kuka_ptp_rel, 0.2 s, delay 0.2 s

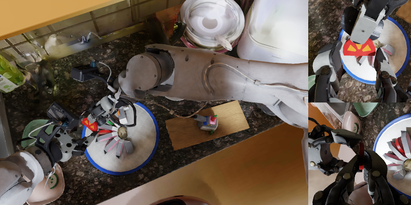R joints 14 -69 -17 -77 56 8 43, 456 97 186, -3 75 -66, 38 -60 -70, 7. L joints -54 -62 81 -115 -15 -11 25, 441 119 171, 42 -67 -60, -85 -53 -1, 49. Camera 238 -5 812, 31 -12 -94, -35 -94 0

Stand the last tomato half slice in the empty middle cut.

R: PTP_REL {A1 0.43, A2 0.52, A3 0.17, A4 0.12, A5 0.08, A6 -0.10, A7 0.83}
R: GRIP(0.0)
L: PTP_REL {A1 -1.18, A2 0.59, A3 0.89, A4 -0.29, A5 0.26, A6 -1.19, A7 -0.22}
L: GRIP(62.5)
